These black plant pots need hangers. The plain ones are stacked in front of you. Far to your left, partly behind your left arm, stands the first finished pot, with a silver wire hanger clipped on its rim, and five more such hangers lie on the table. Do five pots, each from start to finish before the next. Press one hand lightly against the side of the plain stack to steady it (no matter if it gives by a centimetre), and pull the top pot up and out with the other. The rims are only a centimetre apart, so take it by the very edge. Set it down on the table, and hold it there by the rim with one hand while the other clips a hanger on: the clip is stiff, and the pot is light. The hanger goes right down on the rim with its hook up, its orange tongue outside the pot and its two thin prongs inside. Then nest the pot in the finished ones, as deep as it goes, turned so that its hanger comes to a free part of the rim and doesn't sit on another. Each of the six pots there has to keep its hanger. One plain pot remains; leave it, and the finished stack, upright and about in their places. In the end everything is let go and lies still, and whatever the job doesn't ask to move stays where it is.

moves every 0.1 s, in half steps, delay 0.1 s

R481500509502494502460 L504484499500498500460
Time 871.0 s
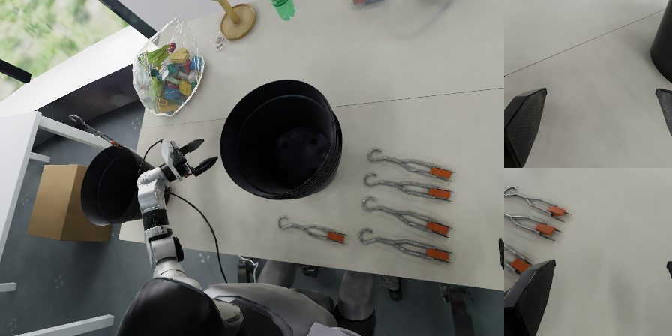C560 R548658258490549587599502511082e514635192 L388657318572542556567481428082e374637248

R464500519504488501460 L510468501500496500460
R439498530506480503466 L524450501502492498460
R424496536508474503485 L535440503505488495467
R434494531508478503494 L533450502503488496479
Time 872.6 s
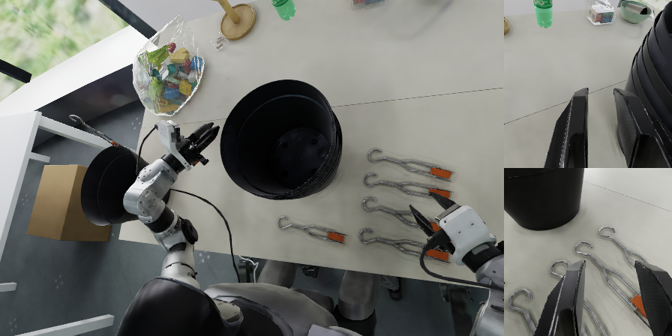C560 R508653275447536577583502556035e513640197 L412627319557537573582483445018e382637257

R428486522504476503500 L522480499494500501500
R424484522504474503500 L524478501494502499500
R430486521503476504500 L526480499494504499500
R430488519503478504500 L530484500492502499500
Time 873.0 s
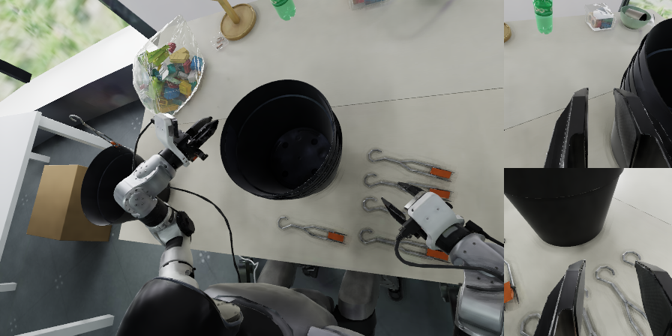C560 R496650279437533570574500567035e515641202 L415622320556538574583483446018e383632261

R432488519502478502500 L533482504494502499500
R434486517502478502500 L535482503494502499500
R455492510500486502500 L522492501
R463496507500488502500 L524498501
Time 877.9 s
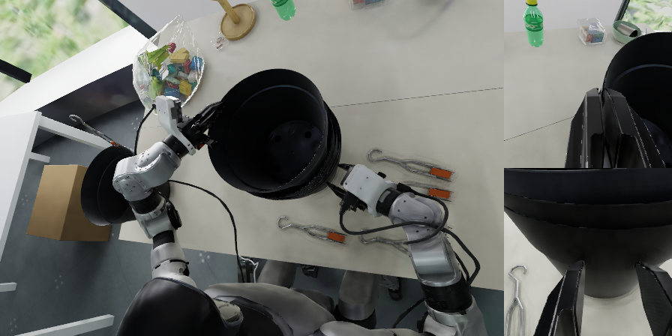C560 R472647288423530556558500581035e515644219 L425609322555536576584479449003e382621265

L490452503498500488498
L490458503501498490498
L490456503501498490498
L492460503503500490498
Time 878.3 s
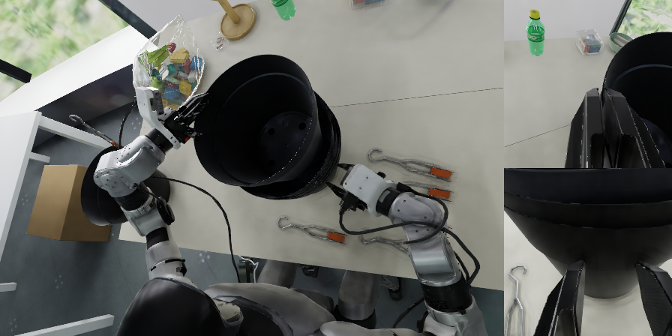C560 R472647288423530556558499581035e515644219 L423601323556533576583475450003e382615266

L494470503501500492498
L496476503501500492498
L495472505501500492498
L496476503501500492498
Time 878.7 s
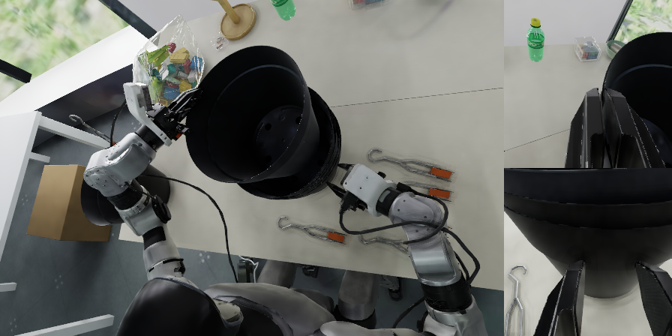C560 R472647288423530556558500581035e515644219 L422597323557531576582473450003e382613266

L496476503503500494498
L494478503501500494498
L496478503
L498484502
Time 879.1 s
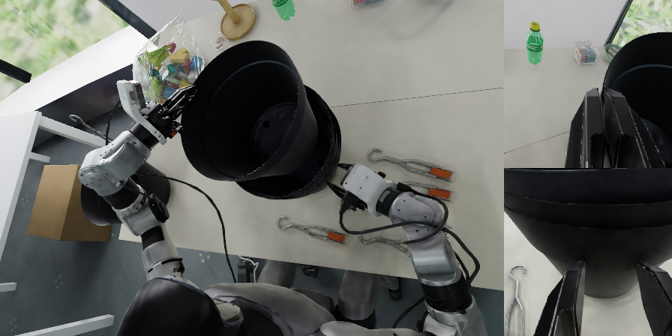C560 R472647288423530556558500581035e515644219 L421594323557530576582471450003e382611266

L502492502
L502494502
L502492502
L502492502
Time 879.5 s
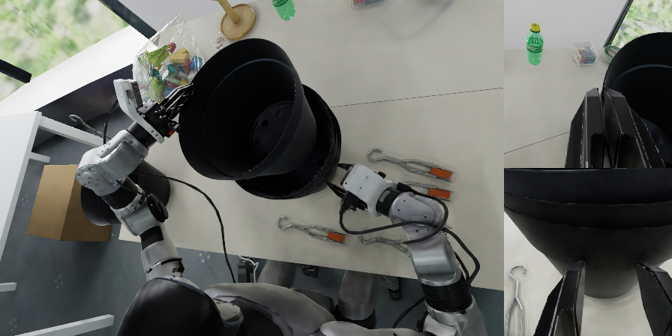C560 R472647288423530556558500581035e515644219 L421593323558529576581470450003e382610266

L502494500
hold
hold
R515498488499500496500 L488470500505500491498
R529496478497498494500 L476444499506500485498
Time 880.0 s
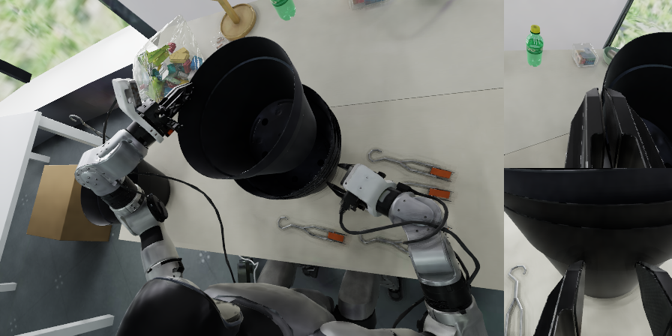C560 R472647288423530556558500581035e515643219 L421592323558528576581470450003e382610266

R528494480 L476452501506500487498
R527498478495496493500 L463458495506502487498
R535506473492494487500 L456458486508506487498
R542512468490494483500 L445446481512506482498
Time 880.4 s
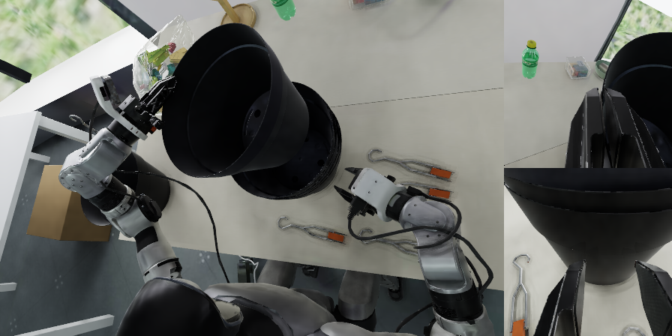C560 R476647285423535554557498582035e517641217 L416583323561520577577465447003e381606265

R542514470489494481500 L444458471514510484498
R541518472489494479500 L436474462514510486498
R536516479491496479500 L443484463513508490498
R534518479489496479500 L448492456513510494498
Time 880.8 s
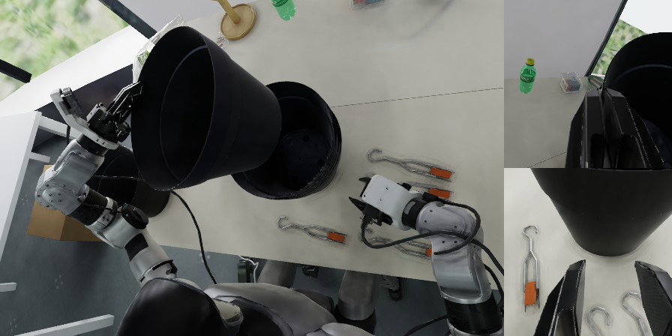C560 R482650280425546547552498585035e520636213 L405577318566507575572462441003e375605259

R535520477489496479500 L447498451515510494498e456516441
R534520479489496481500 L448502455513506494498e458516441
R533520477491496479500 L455496448515510494498
R535522475489496475500 L456496441517514494498
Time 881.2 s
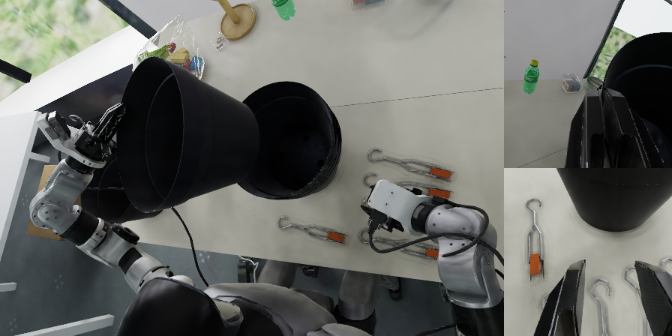C560 R487653276429557541548497587035e522632212 L395579311568501573568463437003e368607250

R530518480491496479500 L457498453514508498498
R529518478491496477500 L457498453512508500498
R533522473488496473500 L453502450510508501498
R540526466486494468500 L445522449503508504498
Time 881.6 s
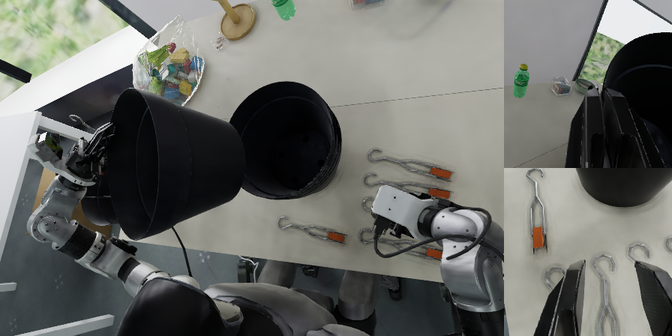C560 R492656272436568535545496589035e523628210 L388580304573495568562465430003e365610244

R538522467488494467500 L445524447503510506498
R536522467488494469500 L451538450499510510498
R532520469490494469500 L456548455498510514498
R525512478493496477500 L469538466498508514498
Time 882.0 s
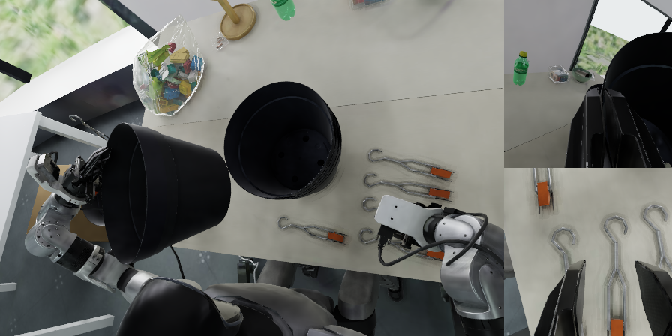C560 R497661266447581527541496591035e524623208 L379587296577498563559465427003e363612238

R524512481493498479500 L485548476496508519498
R525512478493498479500e503470492 L492564483493506521498
R527514476491498477500e503468490 L498584484490506528498e494518467
R520508485496498484500 L500556488493504521498e496504470
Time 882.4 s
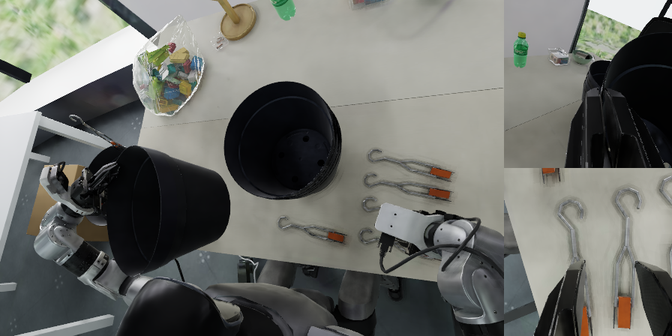C560 R501663261457588521537496593035e524620207 L376598292580508560559468426003e362615234

R517506488496500486500 L509550493497506521498
R522512483493500481500 L516552498499506520498
R525516476491500477500 L518580502491506525498
R520510483496500482500 L512564502491502521498
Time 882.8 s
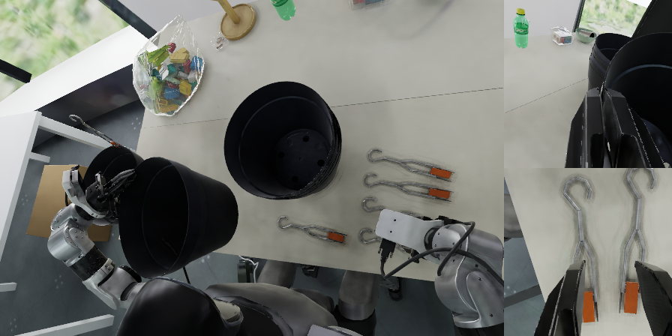C560 R503665258464592517535496593035e524617206 L377608291580519557560473425003e361618229

R520512483496500482500 L513564504490502519498
R522514483495498480500 L515572504490500519498e499510478
R525518476491498479500 L517584504491500521498e501512476
R522514483494500483500 L516560502494502517498
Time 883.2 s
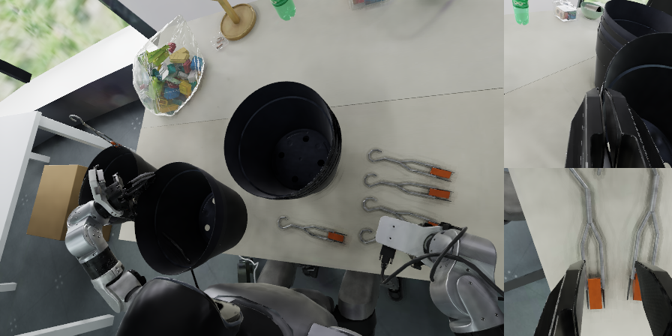C560 R506668255473595513534496594035e524616205 L379620292577531555563476426003e362622227

R518516485496500484500 L512546502497502510498
R517520488496500486500 L506544501497500508498
R514522486494500489500 L504546499495500507498
R515520488495502491500 L502540500495500509498
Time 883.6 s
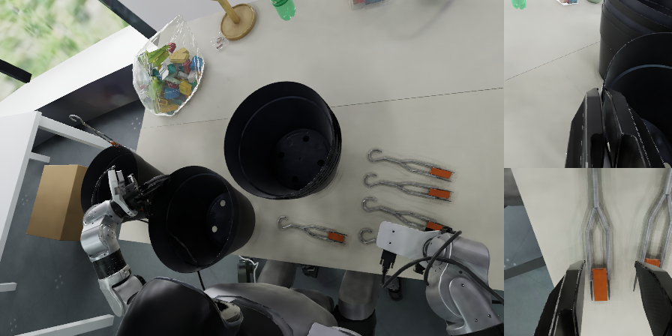C560 R508670253480597512532495595035e524615204 L381629292576535554563479425003e362624225

R513516488495502491500 L502534498497498506498
R511514489495502493500 L500528498497498506498
R511512489495500493500 L500524498497500506498
R511512490497500494500 L498522498497500506498
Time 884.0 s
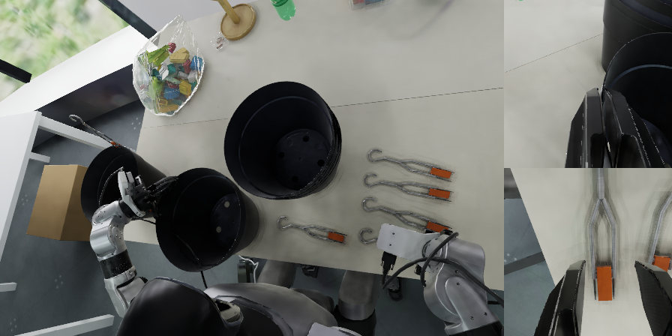C560 R509672252483598510532496595035e524614205 L382634292575538554564480426003e363627224

R511512490497500492500 L498520498
R509512491497500494500 L498520498
R507510493495502495500 L498516498e497492492
R507506495 L498512498e497490492
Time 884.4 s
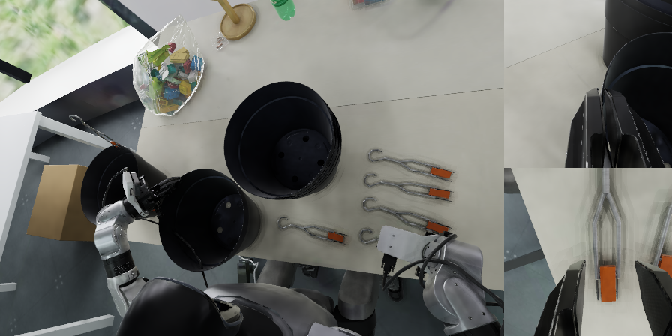C560 R509674251485598509532496595035e524614205 L382636293575539554564481425003e363627224

R507504495 L497508496
R505502493 L497508496494498501498
R505502493 L497508494494498501498
R505502495 L497508494494498501498
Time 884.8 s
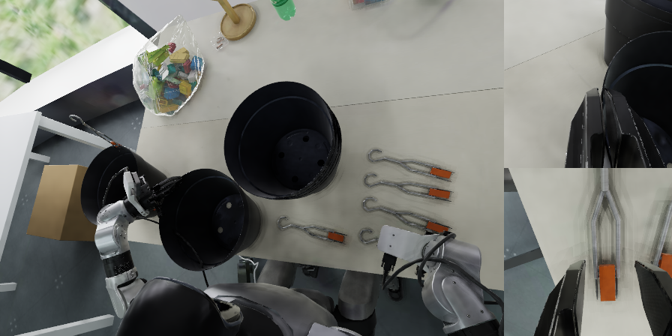C560 R510674251486599509532496595035e524614205 L382636293575539554564482425003e363626224

R504500497 L497506494
L499504496
L499504496
hold
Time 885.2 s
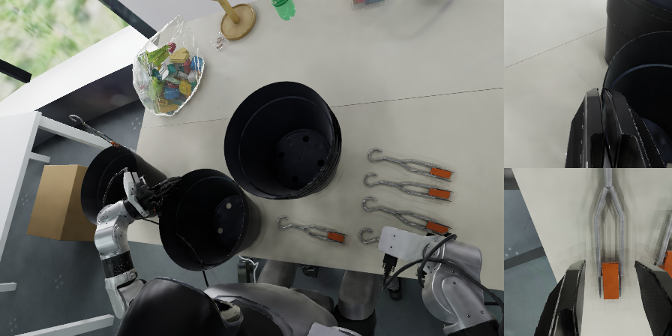C560 R510675250487599508533497595035e524614205 L382637293574539554564482426003e363626224

hold
hold
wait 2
R500508502500498500500
R501518504
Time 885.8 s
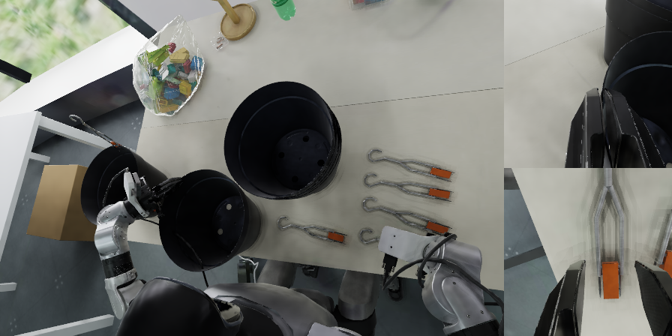C560 R510675250487599508532497595035e524614205 L382637292574540554564481426003e362626223

R500526502500498500500
R502530498
R502526498
R500520500
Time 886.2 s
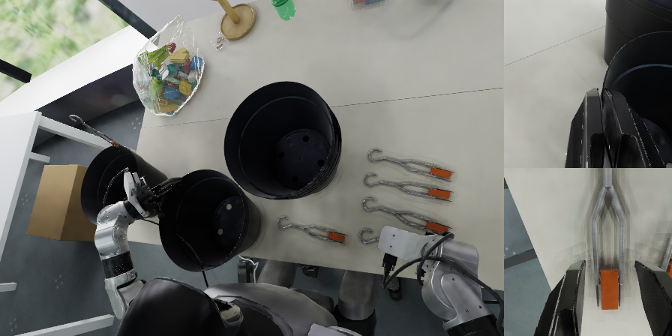C560 R510678251487599508531496595035e524615206 L382637292574540554564481426003e362626223

R500512498
R500508498
R502504500500498500466
R500502500500498500466
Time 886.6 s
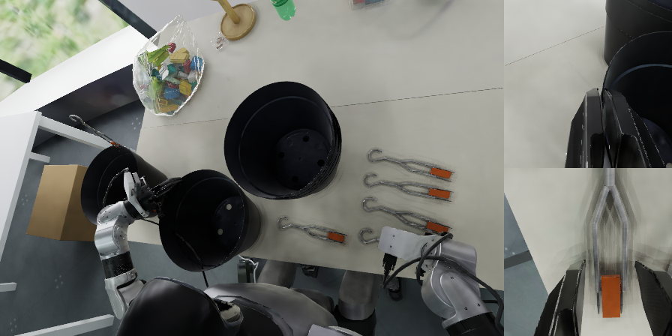C560 R510680251487599508531497595029e524616207 L382637292574540554564481426003e362626223

R500502502502500500478
R500502500500500500478
R500502500500500500478
R498490500
R498478500501500504490
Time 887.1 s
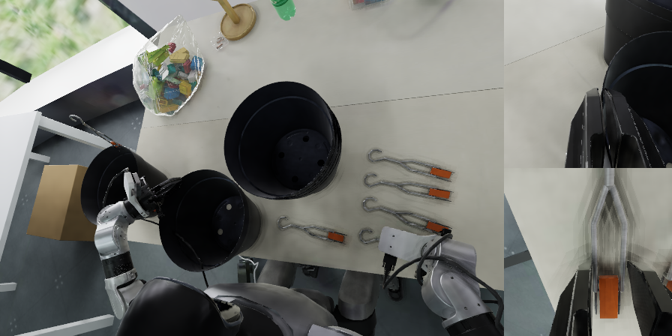C560 R510680251487599508531496595023e524616206 L382637292574540554564481426003e362626223

R477452507504500518490
R456432518510500531490
R439430526513500541490
R433438525514500543490
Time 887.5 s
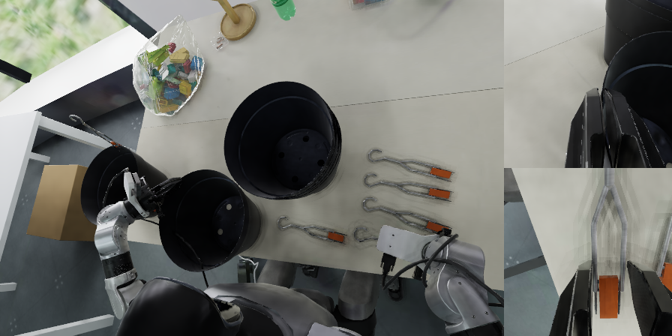C560 R506673252477597511533497595023e524615204 L382637292574540554564481426003e362626223

R430448521512498545490
R430454517512498545490
R429456513512498547490
R429458511512498547490
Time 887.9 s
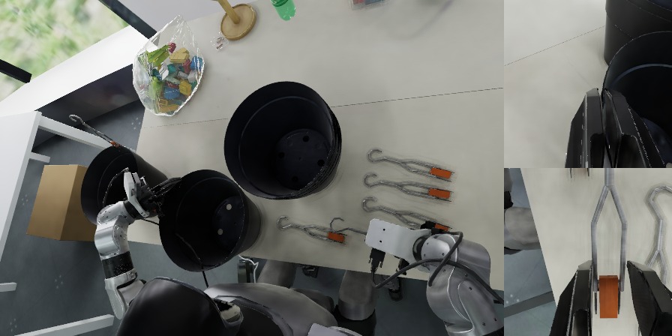C560 R495665256454587518534499594023e523620203 L382637292574540554564481426003e362626223

R427456510512496547490
R425454510512496545490
R424452506512496545490
R424452502512496547490
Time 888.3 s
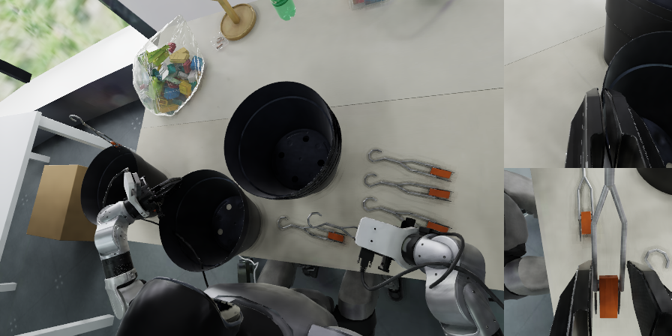C560 R483658258433570524534500594023e522626202 L382637292574540554564481426003e362626223

R423452498512494547490
R421450498512492547490
R421450496512492545490
R421450494510492545490
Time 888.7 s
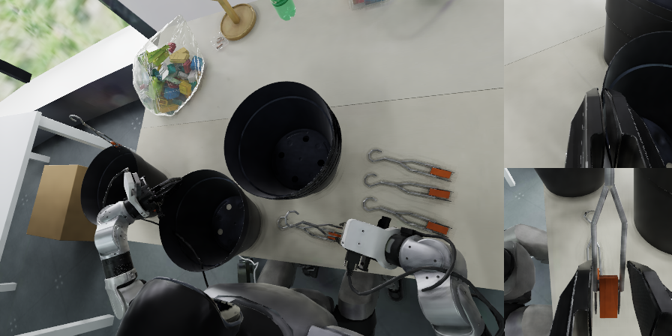C560 R471650260417548528533501595023e520633203 L382637292574540554564481426003e362626223

R421450494510492547490e487530510
R421450494510490547490e484532514
R420448492510490547490
R419448495510492547490
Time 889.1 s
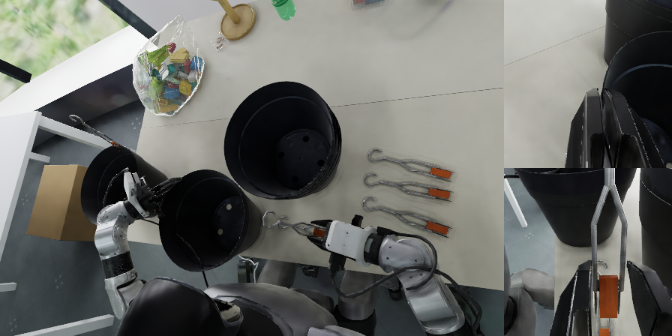C560 R458642260407523529530502595023e516639205 L382637292574540554564481426003e362626223

R420450492510492547490
R420450492510490547490
R423450494512490545490
R423450494510490543490
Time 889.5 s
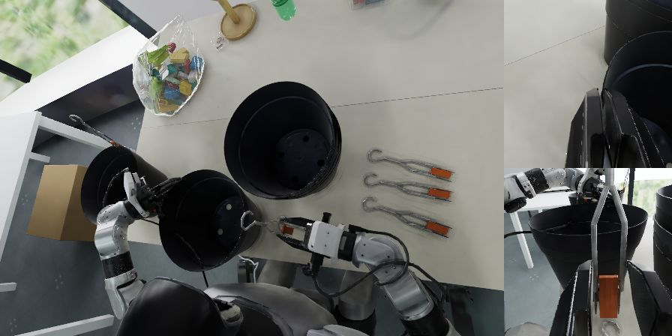C560 R445634261404495527527504596023e509649209 L382637292574540554564481426003e362626223

R423450496510492543490
R423448496510492543490
R435454495509492537490e445528527
R446462491506492529490
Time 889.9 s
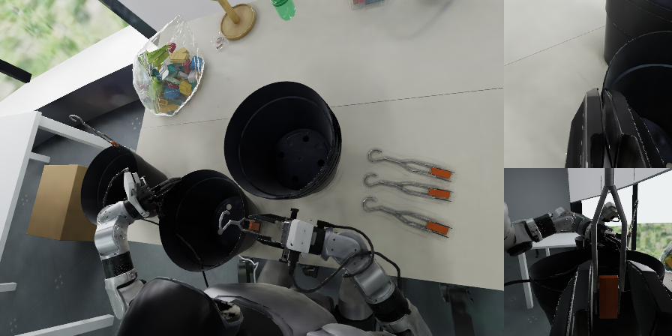C560 R432625263408469524524504597023e498656214 L382637292574540554564481426003e362626223

R468476488504494516490
R482482488503494510490
R492490489503496504490
R494490489503496504490
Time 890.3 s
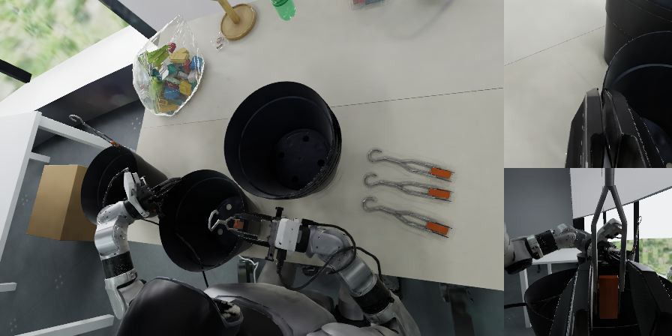C560 R428622263411461523523505597023e494658216 L382637292574540554564481426003e362626223

R494490489503496504490
R494490489503496504490
R497490490
R499492492
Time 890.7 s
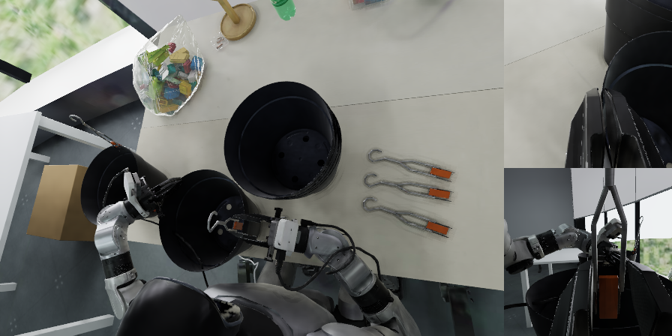C560 R427622262411461522522505597023e494658216 L382637292574540554564481426003e362626223

R499494496
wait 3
R500508502500498498490
R500514502501498496490
R499522504
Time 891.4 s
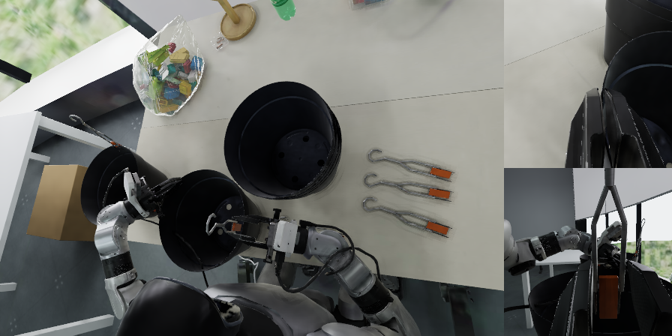C560 R427621261411460521521504598023e494658216 L382637292574540554564481426003e362626223

R497526504
R499528504
R502528502
R504528501
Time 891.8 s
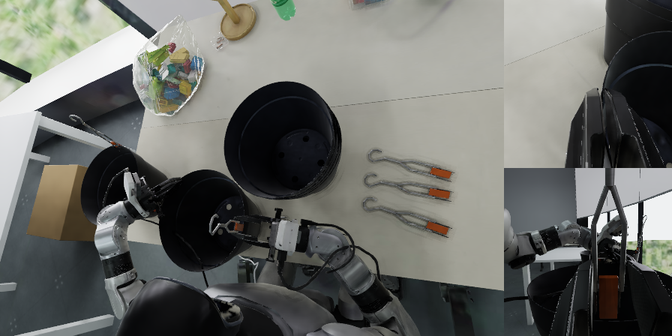C560 R427624262410461520520503598023e493658216 L382637292574540554564481426003e362626223

R502530502
R498534502
R496536503
R495540505496500497490
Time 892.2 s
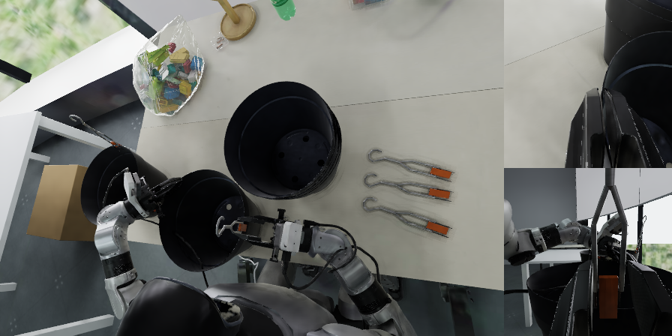C560 R427627262411459520521502598023e493659214 L382637292574540554564481425003e362626223

R496532503
R496532503495500495490
R492536503493500493490
R491538505491500491490
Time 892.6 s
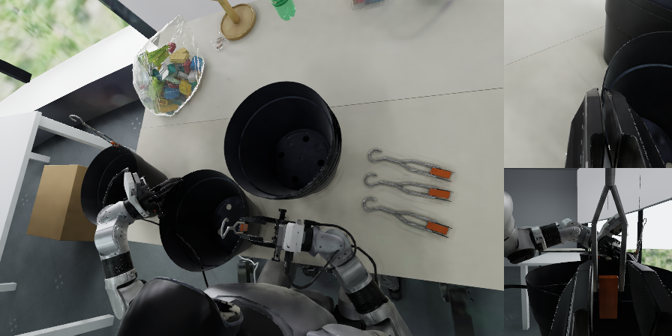C560 R427629262412456518521500598023e491659213 L382637292574540554564481425003e362626223

R489542506491500491490
R492534503493500493490
R494530503493500493490
R494526501493500493490
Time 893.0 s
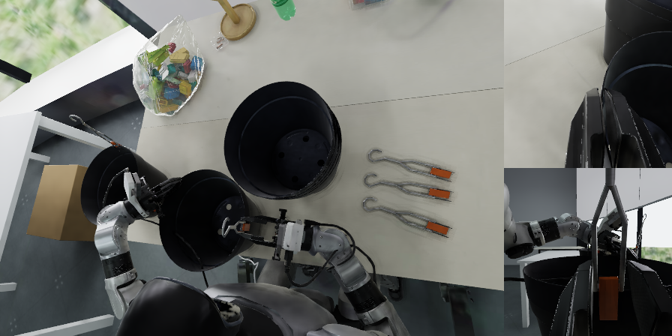C560 R427631262412457519521500598023e491659213 L382637292574540554564481425003e362626223

R494524503491498493490
R494524503491498493490
R494524501491498493490
R494522503491498493490
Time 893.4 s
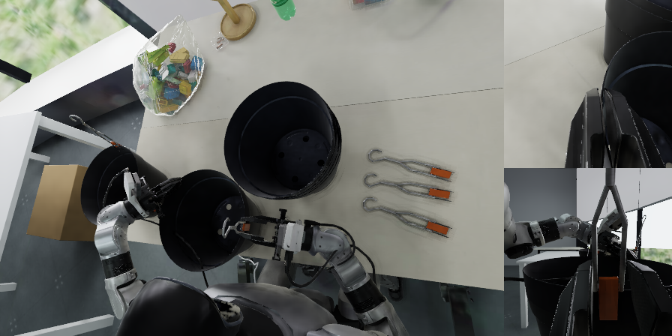C560 R427631262412457519521499598023e490659213 L382637292574540554564481425003e362626223

R494522503491498493490
R494522501491498493490
R494522501491498493490
R494522503491498493490
R494522501491498493490
R496522501491498493490
R494522501491498493490
R494522503491498493490
R496522503491498493490
R498506502491498495490
R500490502493498495490
R500490500493498495514
R500494500496498497512
